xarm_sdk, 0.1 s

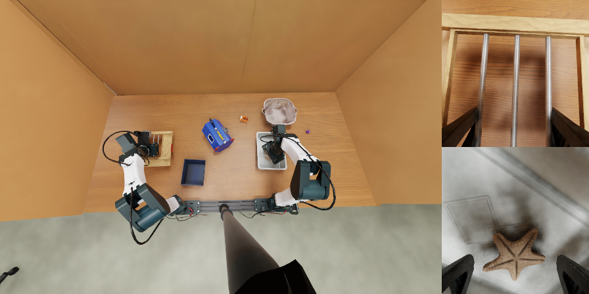R 277 -264 34, 0 -1 -100, -87 -48 0, 78. L 318 401 118, 55 1 -83, 4 -100 1, 59. Camera 19 35 896, 35 -1 -94, -2 -100 0
right.set_servo_cartesian([277.1, -263.8, 33.8, 180.0, -0.3, -61.0])
right.set_gripper_position(717)
left.set_servo_cartesian([318.2, 401.2, 118.5, 179.1, -33.4, 2.6])
left.set_gripper_position(537)

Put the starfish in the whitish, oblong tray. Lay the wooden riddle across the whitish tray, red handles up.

right.set_servo_cartesian([277.1, -263.7, 33.8, 180.0, -0.3, -61.0])
right.set_gripper_position(730)
left.set_servo_cartesian([318.2, 401.1, 118.4, 179.0, -33.4, 2.6])
left.set_gripper_position(167)
